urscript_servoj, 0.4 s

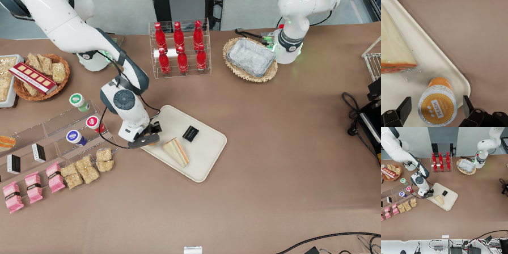R joints 17 24 16 -118 -10 142 25, 499 323 77, 0 0 -100, 26 -97 0, 78. Camera 863 541 1051, -38 -2 -92, 4 100 -4
servoj([0.2983, 0.4271, 0.2801, -2.0544, -0.1725, 2.4756, 0.4419])
rq_move(30)

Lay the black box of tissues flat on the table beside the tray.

servoj([0.2885, 0.3904, 0.2941, -2.0489, -0.1480, 2.4271, 0.4315])
rq_move(21)
